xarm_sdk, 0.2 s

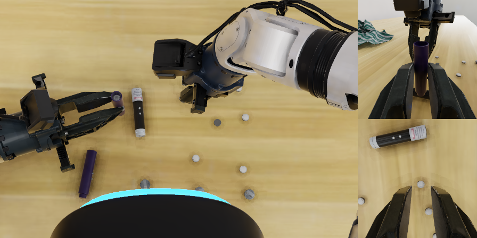R 289 -17 34, 2 38 -93, 100 -8 -1, 19. L 257 70 69, 33 -95 0, -95 -33 1, 12. Camera 0 1 842, 30 -1 -95, 1 -100 1
right.set_servo_cartesian([289.2, -16.6, 33.7, -179.2, -22.1, 85.2])
right.set_gripper_position(188)
left.set_servo_cartesian([256.9, 70.5, 69.0, 49.9, -89.6, 59.1])
left.set_gripper_position(124)

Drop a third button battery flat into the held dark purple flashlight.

right.set_servo_cartesian([287.7, -18.8, 31.6, -179.2, -21.5, 85.5])
right.set_gripper_position(203)
left.set_servo_cartesian([257.0, 70.7, 69.0, 64.0, -89.6, 45.0])
left.set_gripper_position(0)
